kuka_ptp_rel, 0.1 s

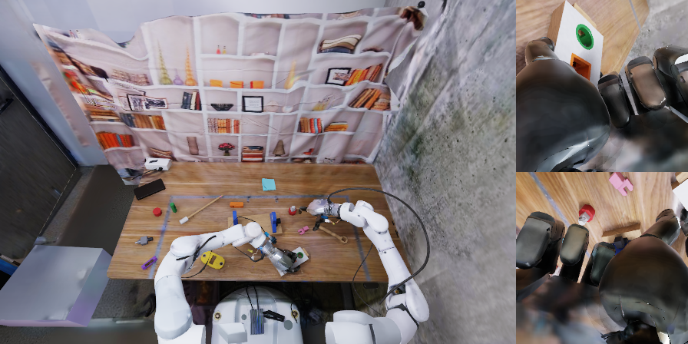R joints -40 -61 -7 -101 -22 35 50, 513 -242 187, -17 30 -94, -87 -50 0, 90, tips 31 -116 242, 31 -225 240, 36 -146 143, 59 -145 137, 72 -151 119. L joints -10 21 104 -74 131 6 54, 395 -173 33, 45 -74 -50, -86 -52 -1, 66, tips -51 138 227, -54 222 224, -21 159 126, 2 160 127, 18 171 111. Camera -65 37 1289, 62 -3 -78, -2 -100 2

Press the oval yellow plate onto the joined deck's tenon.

R: GRIP(91.7)
L: PTP_REL {A1 -0.70, A2 2.86, A3 -0.59, A4 -5.05, A5 -2.50, A6 -2.31, A7 -3.08}
L: GRIP(23.2)
